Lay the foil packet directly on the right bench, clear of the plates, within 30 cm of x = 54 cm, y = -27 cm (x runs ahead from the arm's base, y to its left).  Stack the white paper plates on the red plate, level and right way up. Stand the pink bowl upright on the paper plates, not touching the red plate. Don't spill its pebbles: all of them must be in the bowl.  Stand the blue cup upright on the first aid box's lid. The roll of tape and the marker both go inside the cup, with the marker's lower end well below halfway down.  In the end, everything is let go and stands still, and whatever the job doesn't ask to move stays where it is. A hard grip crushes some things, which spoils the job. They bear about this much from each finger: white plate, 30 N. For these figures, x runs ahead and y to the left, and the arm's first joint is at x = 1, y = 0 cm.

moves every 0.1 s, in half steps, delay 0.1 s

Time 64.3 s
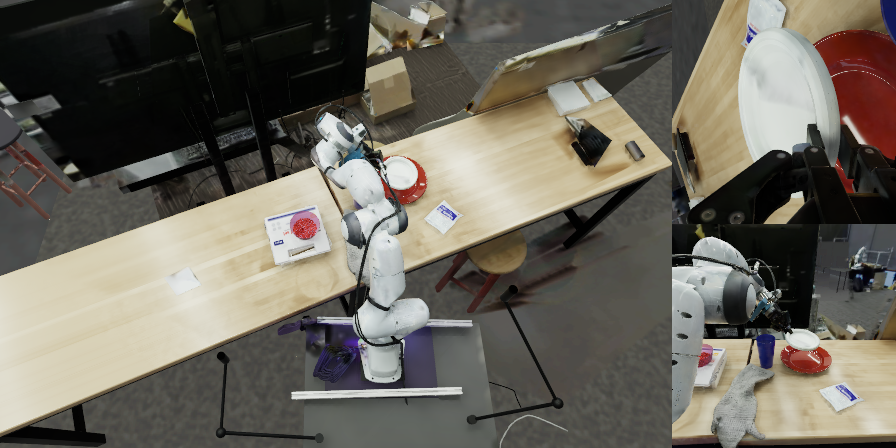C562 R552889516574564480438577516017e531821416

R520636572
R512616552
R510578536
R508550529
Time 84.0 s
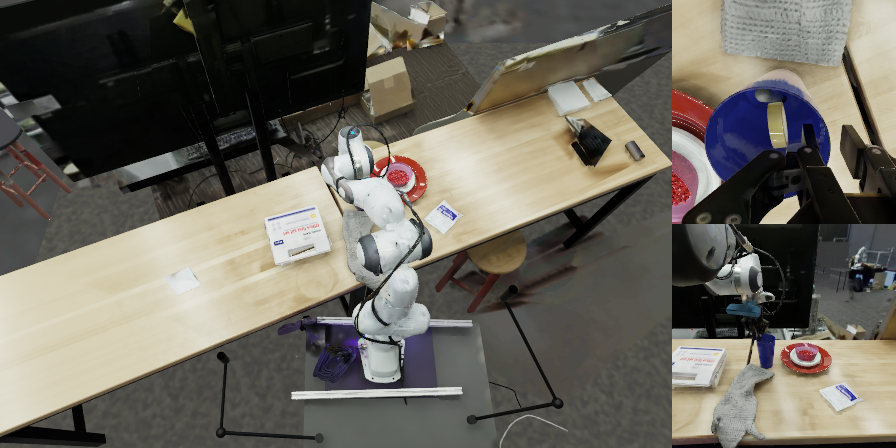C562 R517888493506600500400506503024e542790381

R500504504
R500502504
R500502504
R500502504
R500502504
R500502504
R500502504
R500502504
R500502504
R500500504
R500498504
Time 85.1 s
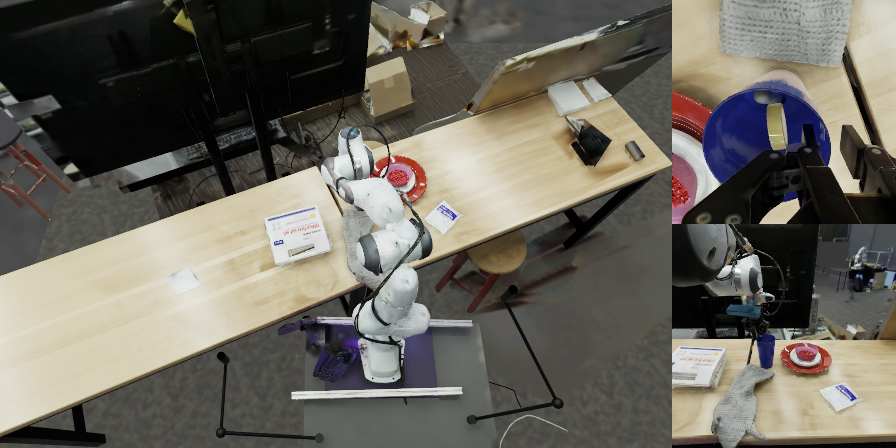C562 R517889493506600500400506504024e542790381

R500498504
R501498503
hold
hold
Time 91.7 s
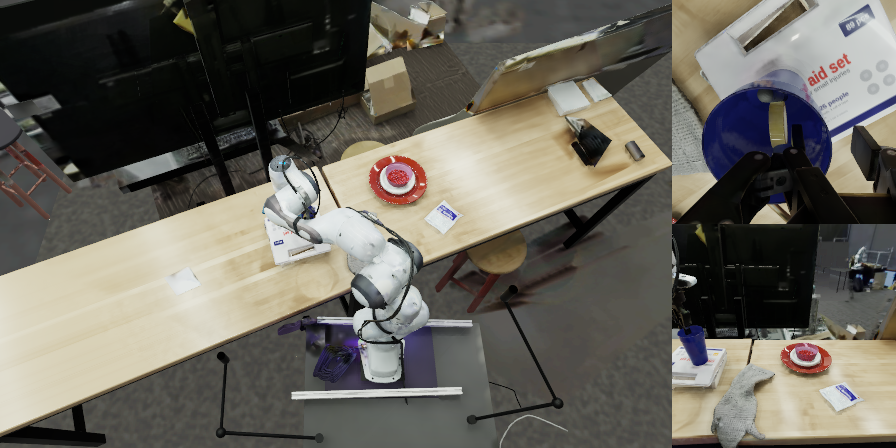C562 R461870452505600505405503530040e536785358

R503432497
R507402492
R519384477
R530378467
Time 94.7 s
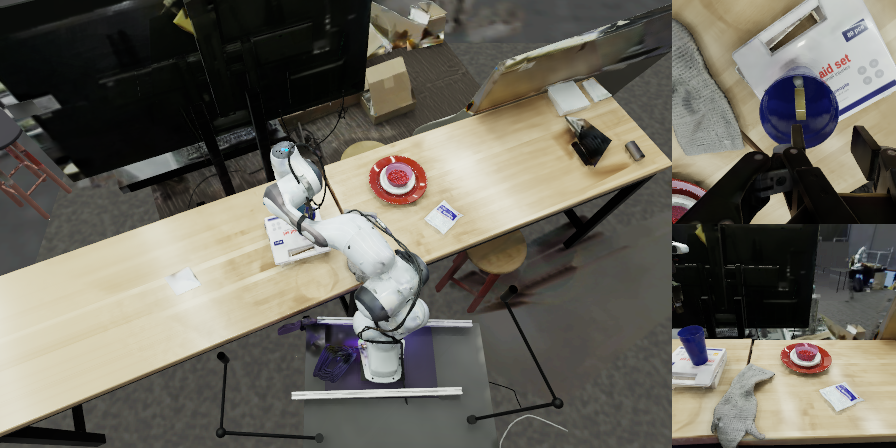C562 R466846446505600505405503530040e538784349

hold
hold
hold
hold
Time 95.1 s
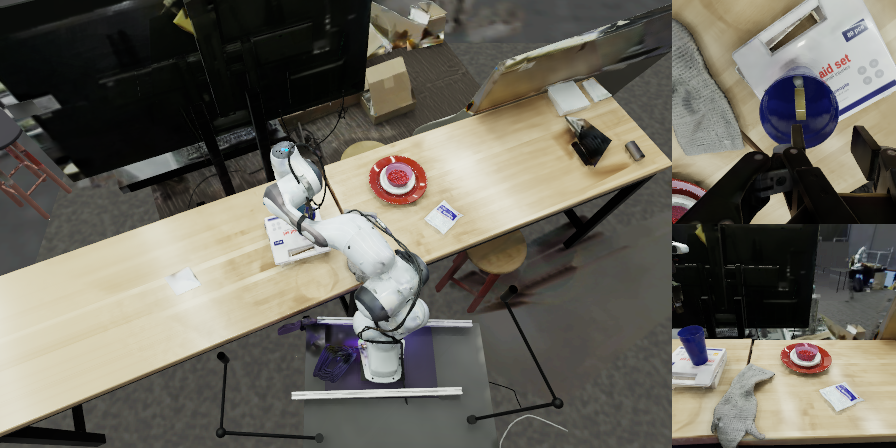C562 R466846446505600505405503530040e538784349

hold
hold
hold
hold
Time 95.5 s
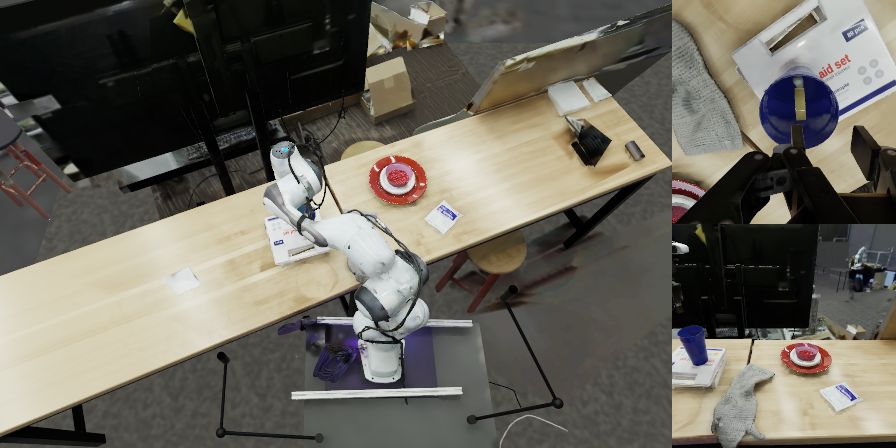C562 R466846446505600505405503530040e538784349

done
